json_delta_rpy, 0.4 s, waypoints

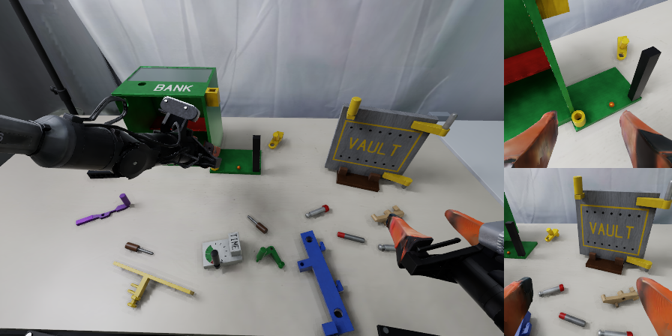R 176 -280 181, 96 9 -25, 7 -100 -6, 100. L 407 100 142, 75 -36 -56, -48 -87 -8, 56. Camera -14 -12 481, 72 0 -70, 0 -100 0

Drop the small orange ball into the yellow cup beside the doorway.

{"left": {"position": {"x": 20.2, "y": -52.1, "z": -91.4}, "rotation": {"roll": -1.9, "pitch": 6.0, "yaw": -3.0}, "grip": 0.55}}
